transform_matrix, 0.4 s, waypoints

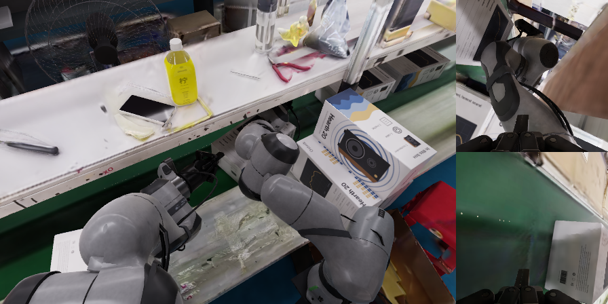R 715 -661 97, 19 -81 -56, 11 -55 83, 0. L 482 -142 297, 33 -94 -10, 42 5 91, 1. Camera -44 119 1067, 54 -30 -79, -49 -87 0
right matrix: 0.975 0.114 0.190 0.715 0.222 -0.548 -0.806 -0.661 0.012 0.828 -0.560 0.097; gripper: 0.000
left matrix: 0.845 0.421 0.330 0.482 0.340 0.054 -0.939 -0.142 -0.413 0.905 -0.097 0.297; gripper: 0.001

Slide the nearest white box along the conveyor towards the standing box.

right matrix: 0.969 0.133 0.208 0.720 0.247 -0.570 -0.784 -0.583 0.014 0.811 -0.585 0.093
left matrix: 0.850 0.359 0.385 0.539 0.364 0.127 -0.923 -0.133 -0.380 0.925 -0.023 0.294; gripper: 0.000
